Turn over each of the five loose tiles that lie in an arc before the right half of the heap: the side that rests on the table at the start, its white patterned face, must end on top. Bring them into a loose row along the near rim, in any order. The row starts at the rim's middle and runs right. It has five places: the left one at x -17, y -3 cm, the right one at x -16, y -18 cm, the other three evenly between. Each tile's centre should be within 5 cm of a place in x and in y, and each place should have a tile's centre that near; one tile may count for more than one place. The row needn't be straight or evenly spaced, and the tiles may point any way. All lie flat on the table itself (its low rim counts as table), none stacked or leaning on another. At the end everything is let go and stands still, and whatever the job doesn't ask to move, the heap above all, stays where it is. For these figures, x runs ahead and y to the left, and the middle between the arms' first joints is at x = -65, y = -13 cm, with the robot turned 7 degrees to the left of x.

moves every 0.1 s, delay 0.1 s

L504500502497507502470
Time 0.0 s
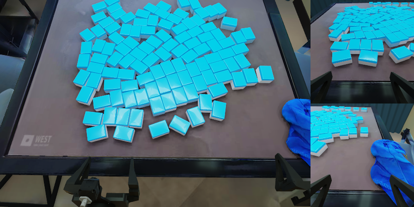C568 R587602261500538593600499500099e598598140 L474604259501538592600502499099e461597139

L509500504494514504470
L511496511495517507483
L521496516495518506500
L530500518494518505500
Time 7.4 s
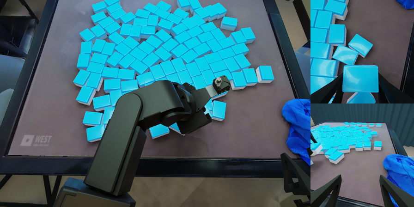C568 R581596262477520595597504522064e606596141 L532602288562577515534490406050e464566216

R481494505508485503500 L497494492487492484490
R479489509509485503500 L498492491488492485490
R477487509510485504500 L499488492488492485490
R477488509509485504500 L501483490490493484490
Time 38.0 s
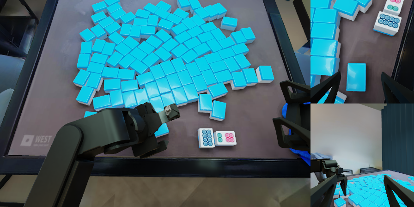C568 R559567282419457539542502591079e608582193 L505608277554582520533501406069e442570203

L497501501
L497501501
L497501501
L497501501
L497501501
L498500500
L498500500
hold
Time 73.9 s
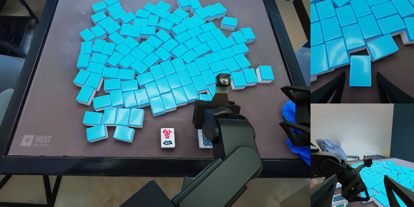C568 R567577283408474529530500595079e630557206 L539613298503577564600500496053e481561222

L500508501
L500508500
L499505499
L499502499
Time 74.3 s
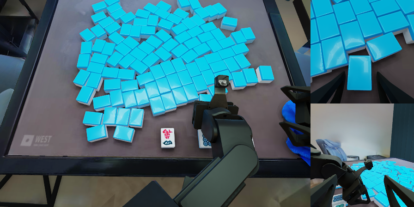C568 R567577283408474529530500595079e630557206 L539615298503577564600500496053e483561222

hold
hold
hold
L499500500501500500473
L499500500501500500473
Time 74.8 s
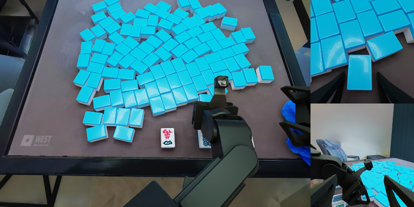C568 R567577283408474529530500595079e630557206 L539616298503577564600500496047e483561221

L499500500500500500485
L499501500500500500492
L499500500500500500492
L499500500500500500492
R498500500 L501489500
R497500499 L503477500
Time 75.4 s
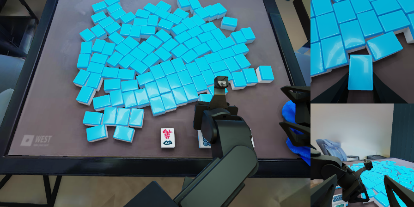C568 R567577283408474529530500595079e630556206 L539616297503577564600500496035e482561221

R495500498500497500500 L504469502501501495490
R492500497500496501500 L502463506504501491490
R487502497500495499500 L499469502503500485490
R484501498500495500500 L498478498502500481490
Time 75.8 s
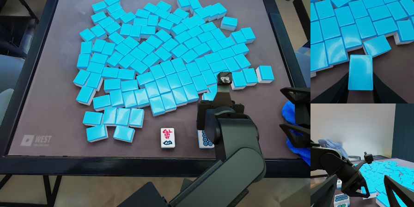C568 R566577282407474527528500596079e630556206 L540608296509577563600491496035e478562221

R481500497500495500500 L496484492501500479490
R481501497500496499500 L495489486500500479490
R480501495500495499500 L494482487501499479490
R477500494500494500500 L494476488501499479490
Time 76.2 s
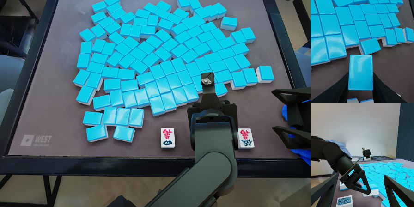C568 R562577281406473523524501597079e628556208 L539604293528573563594467497035e469568215

R474499493500494500500 L494474487502500479490
R474498494501495500500 L493475485502500479490
R475496493501494501500 L491477484501499480490
R474497491501494501500 L491476484501499480490
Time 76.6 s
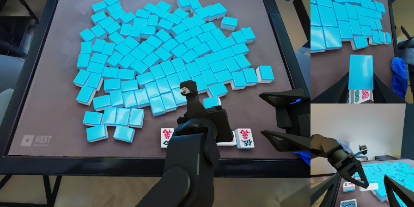C568 R555578279405474518518501598079e625557210 L537596286550560562578437498035e461577204

R473498492501494500500 L491474485502499479490e494521468
R475497491501494500500 L490475486502499479490e497521467
R475498492501494500500 L492478485501499479490
R476496492501493500500 L493478485501499480490
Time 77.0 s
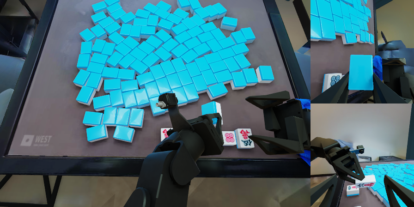C568 R548578277404474513513501599079e622558211 L534589280565543563556417499035e458585191

R477497493501493500500 L494477487501499479490
R480496495501494500500 L496479489502499479490
R484498496500495500500 L498482491501498479490
R486499496501495500500 L498486492500499480490
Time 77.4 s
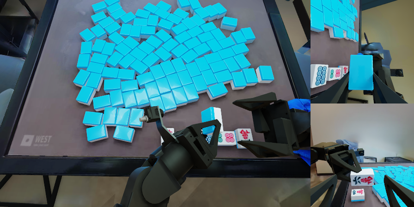C568 R541577274404474505505501600079e618558214 L531582274574522563529404500035e459591180

R483501498500496499500 L499489495501499482490
R481501501 L499493499500499485490
R481500500 L501499500499499488490
R486499500 L501502501499499493490
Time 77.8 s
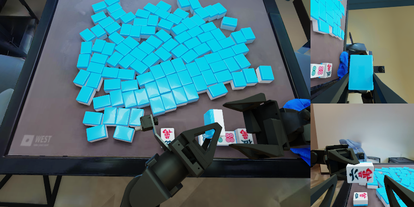C568 R536577273403474501501500600079e615557215 L531578272577503564505400498035e464595172

R489498501 L501502501499500496490
R489499501 L501499501
R488498500 L501499502
R488499500 L502499501
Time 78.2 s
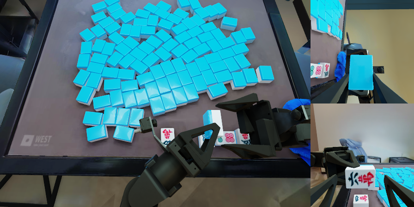C568 R533577273403475500500500600079e613558216 L530578272577500564501400499035e465595171

R489499501 L502499501
R490497501 L502498501
R493498501 L501498501
R496499501
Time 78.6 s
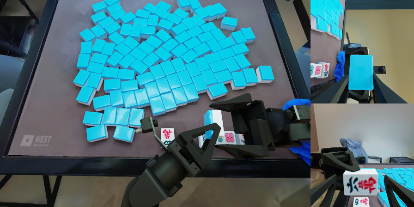C568 R530577272403475500499500600079e612558217 L531579272577500564500400499035e465595171

R497498502
R497498502
R497498501
R497499501
R498499501e498497503
hold
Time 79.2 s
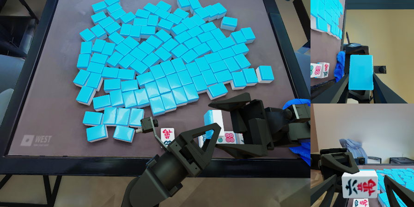C568 R529577273403474500500500600079e611558217 L531579272577500564500400499035e466595171

R499504498
hold
hold
R501499501501499500461
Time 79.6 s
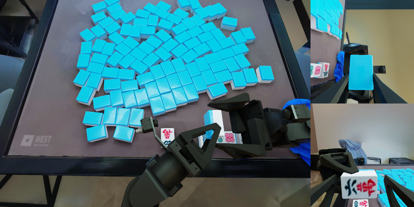C568 R529577273404474501501501600079e611558217 L531579272577500564500400499035e466595171

R500500500501499500461
R500501501500500499476
R501499501500501500492
R500499501500500500492
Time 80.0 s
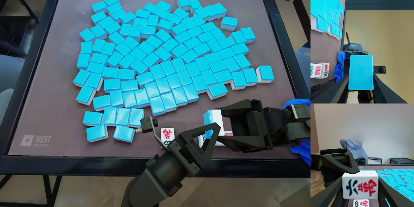C568 R529577273403474500499501600050e611558217 L531579272577500564500400500035e466595171

R500499499501500501492
hold
hold
hold
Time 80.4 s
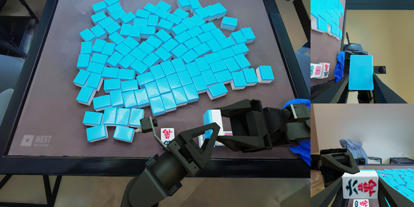C568 R529577273403474500500501600050e611558217 L531579272577500564500400500035e466595171

hold
L500500500500500501527
L500500500500500500527
L500499500500500500519
hold
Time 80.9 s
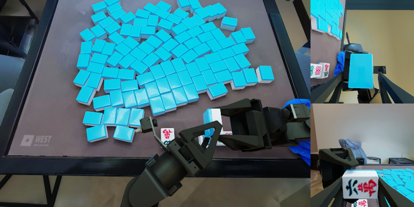C568 R529577273403474500500500600050e611558217 L531579272576500564500400500059e466595171

hold
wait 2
R500501500500500495490 L490499500
R500501500500500491490 L480499500
R500495500500500489490 L472500501500498500500
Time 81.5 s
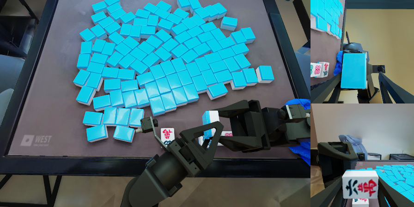C568 R529579273402481500500501600050e612557217 L530578271577500563499400500060e465595171

R499496500500500484490 L466502504500496501500
R498500499501499483490 L472501504501495501500
R498501499502499484490 L478502503500494501500
R493502499501499483490 L479505504499493500500
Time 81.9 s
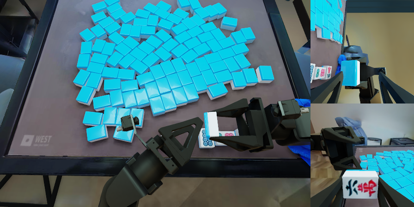C568 R529583273400507501501502600050e615556216 L521577273575499567500400499061e461595170

R491502499502498482490 L475505505499493500500
R491507497502498482490 L471506506499493501500
R490510496501498482490 L469506506499493501500
R490512495501497482490 L468506507499493501500
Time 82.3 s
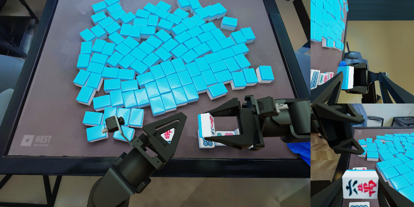C568 R527588274407535501502502600050e616554217 L513577276569499573500400499061e460595168

R489511497501498482490 L467506507499493500500
R487511497501498482490 L467506508498492500500e497500495
R482511494501496483490 L467508508498492501500e498500495
R481510494500497483490 L471508507498493500500
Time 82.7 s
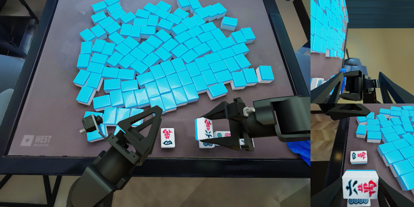C568 R528597274422562502503501600050e614551220 L502575279562498579499400498061e458595167

R483510496500497483490 L474510507498493500500
R485509496501497482490 L476510507498493501500
R485509497500498482490 L477509506498493501500
R486507496500497483490 L481508504498494501500
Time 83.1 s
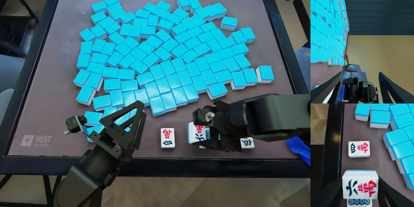C568 R525604273443582501502500600050e607548224 L494576281555497584499400498061e458595167

R488506497500498482490 L486508503498495501500
R490510499500499483490 L491508501498497501500
R493514500499499487490 L494508500
R496516500499500489490e478502503 L495507500
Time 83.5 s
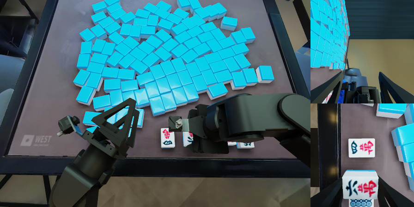C568 R522608272465594500500500600050e599546228 L491576282551498586499400498061e457595166

R499512501500501492490e485503501 L495508500
R496510500 L495507500
R497510499 L495508500
R497511498 L496507499
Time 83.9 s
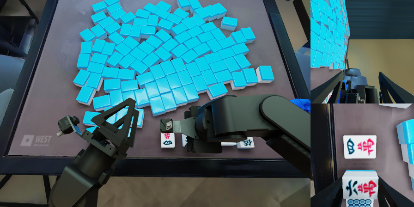C568 R522611273474596501500499600050e594546229 L491576283551498586499400498061e457595166

R497512497 L497506499
R496513495 L497504499
R497513495 L498502500
R498511496
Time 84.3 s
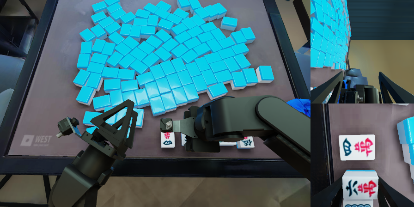C568 R522614274473596501501499600050e593547229 L490577282550499586499400499061e457595166

R497508496
R497505496
R496505496
R496505496
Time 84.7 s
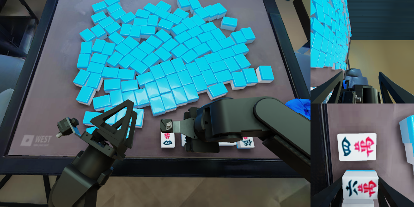C568 R522615274473596501501499600050e593547229 L490578282550499586500400499061e457595166

R497505496
R498504497
R500502498
hold
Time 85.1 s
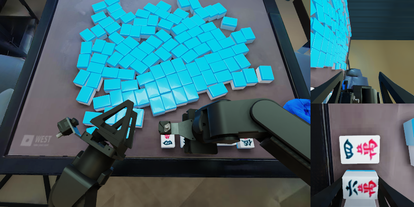C568 R522616273474596500500500600050e592547229 L490578282550499586500400499061e457595166

hold
R499501499499499500521
R499501499499500500521
R500500501500501500515
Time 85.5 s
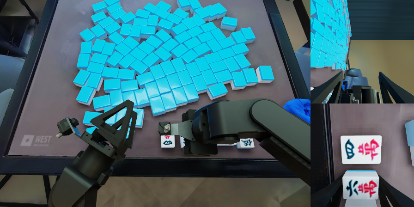C568 R521616272474597500500500600061e592548229 L490578282550499586500400499061e457595166

hold
hold
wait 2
R498485503
R497471506
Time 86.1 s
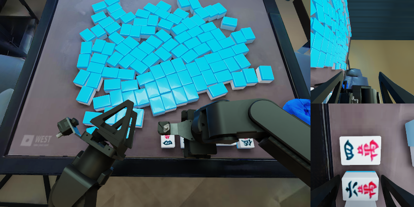C568 R521616272475597499500501600069e592547229 L490578282550499586500400499061e457595166

R502460503
R509452503503499502500
R516464497503499502500
R515478493502499502500
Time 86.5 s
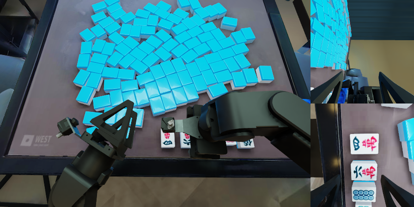C568 R524606271476597498501502600069e597545229 L490578282550499586500400499061e457595166

R512484490502499502500
R509488491
R506492491
R505493493e512490500
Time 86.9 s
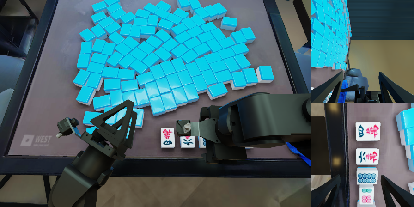C568 R530601268476597500500500600069e605545227 L490578282550499586500400499061e457595166

R505492494e512487502
R510494497
R505490498
R504491497
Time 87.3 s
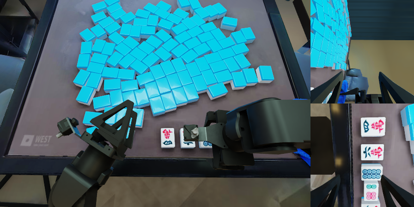C568 R532600266474597499501501600069e609543226 L490578282550499586500400499061e457595166

R505491496
R504493498e507489502
R501495500e504489503
R501495502
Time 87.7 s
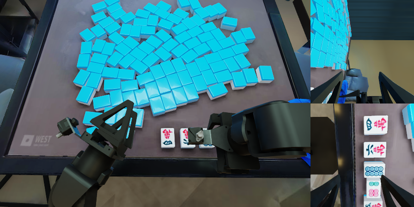C568 R534599264474597499501501600069e612542226 L490578282550499586500400499061e457595166

R500494502
R500495501
R500494501
R500495501
R501497501
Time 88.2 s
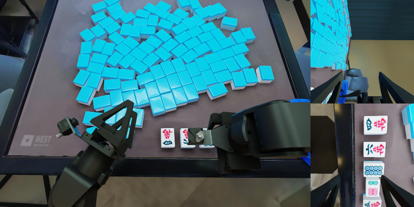C568 R534598265475597500500500600069e612540226 L490578282550499586500400499061e457595166

hold
hold
hold
hold
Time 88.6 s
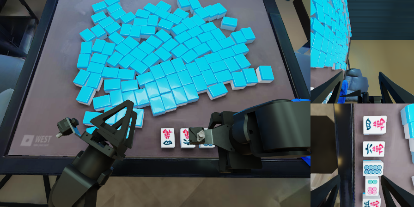C568 R534598265475597500500500600069e612540226 L490578282550499586500400499061e457595166

hold
hold
hold
hold
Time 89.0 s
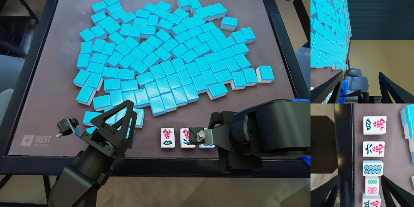C568 R534598265475597500500500600069e612540226 L490578282550499586500400499061e457595166

hold
hold
hold
hold
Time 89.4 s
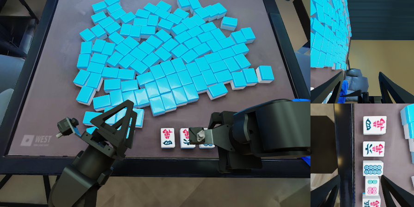C568 R534598265475597500500500600069e612540226 L490578282550499586500400499061e457595166

done
